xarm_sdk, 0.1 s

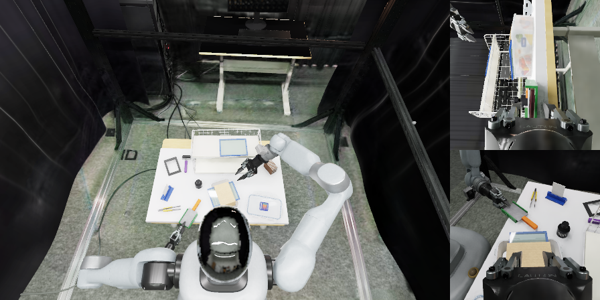R 503 -69 223, -22 65 -73, 95 31 0, 35. L 315 217 7, 89 -46 0, 0 0 -100, 37. Camera -140 5 1406, 57 0 -82, 1 -100 1
right.set_servo_cartesian([503.3, -68.6, 223.1, -179.8, -43.3, 108.0])
right.set_gripper_position(297)
left.set_servo_cartesian([314.7, 217.0, 6.6, -89.9, -0.1, -117.5])
left.set_gripper_position(313)

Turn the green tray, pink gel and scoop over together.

right.set_servo_cartesian([503.4, -68.9, 223.1, -179.6, -43.3, 108.0])
right.set_gripper_position(295)
left.set_servo_cartesian([318.9, 214.1, 7.8, -89.8, -0.2, -117.5])
left.set_gripper_position(0)
